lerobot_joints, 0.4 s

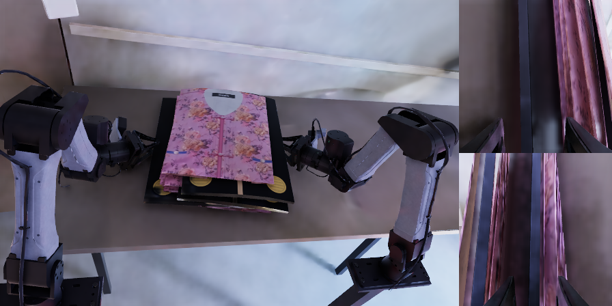R joints 19 118 34 67 -21 72, 402 -192 55, 72 64 -27, -7 -32 -95, 30. L joints -11 121 41 54 45 -59, 399 199 38, 49 -82 -31, -2 -37 93, 45. Camera -256 190 755, 65 -22 -73, -14 -97 17
{"right_j1.pos": 19.4, "right_j2.pos": 117.8, "right_j3.pos": 33.7, "right_j4.pos": 67.3, "right_j5.pos": -21.5, "right_j6.pos": 72.3, "right_grip.pos": 31, "left_j1.pos": -11.4, "left_j2.pos": 120.7, "left_j3.pos": 40.9, "left_j4.pos": 54.0, "left_j5.pos": 44.6, "left_j6.pos": -59.0, "left_grip.pos": 45}

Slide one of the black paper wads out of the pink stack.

{"right_j1.pos": 21.6, "right_j2.pos": 118.1, "right_j3.pos": 34.7, "right_j4.pos": 67.0, "right_j5.pos": -18.1, "right_j6.pos": 74.1, "right_grip.pos": 30, "left_j1.pos": -13.7, "left_j2.pos": 121.5, "left_j3.pos": 42.0, "left_j4.pos": 55.6, "left_j5.pos": 40.5, "left_j6.pos": -60.8, "left_grip.pos": 45}
